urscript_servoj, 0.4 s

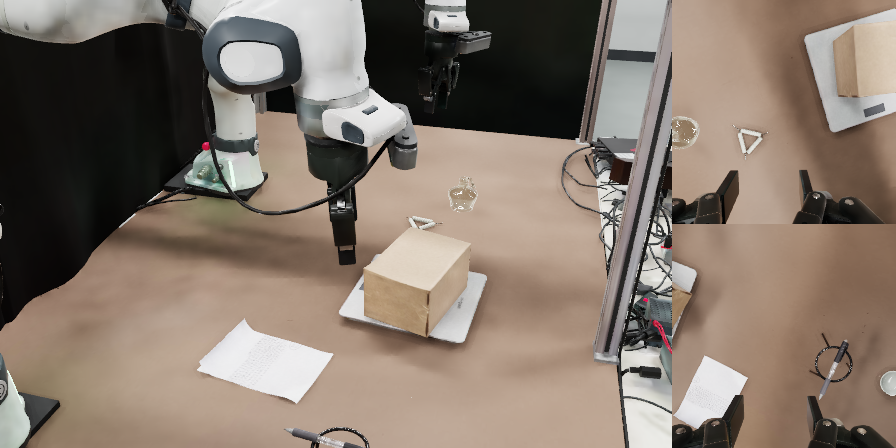R joints 7 0 4 -104 5 109 -9, 568 -395 395, 7 10 -99, 29 -95 -7, 55. L joints 7 6 -22 -102 -2 109 8, 573 365 347, -1 -9 -100, -38 -92 9, 55. Camera 779 -1181 852, -24 85 -46, 96 28 0
servoj([0.1242, -0.0056, 0.0701, -1.8176, 0.0902, 1.8974, -0.1493]) # right
rq_move(97) # right
servoj([0.1136, 0.1045, -0.3884, -1.7864, -0.0384, 1.9013, 0.1318]) # left
rq_move(96) # left

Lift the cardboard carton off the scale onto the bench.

servoj([0.1636, 0.0216, 0.1095, -1.9045, 0.1223, 2.0673, -0.2632]) # right
rq_move(150) # right
servoj([0.1209, 0.1447, -0.4053, -1.8332, -0.1236, 2.0301, 0.4004]) # left
rq_move(150) # left
